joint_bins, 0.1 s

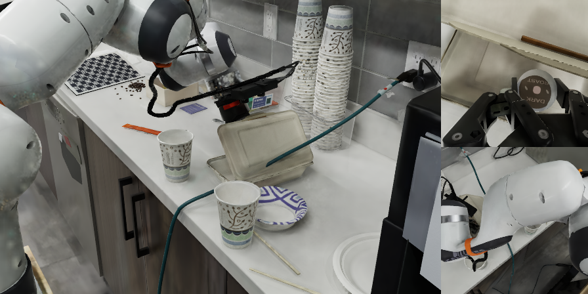R joints 22 61 16 -67 -45 109 -52, 652 291 46, 12 -48 -87, -97 -26 1, 51. Camera -17 -593 620, 49 75 -44, 84 -54 0

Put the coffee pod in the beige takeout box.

128 128 128 128 128 128 128 47
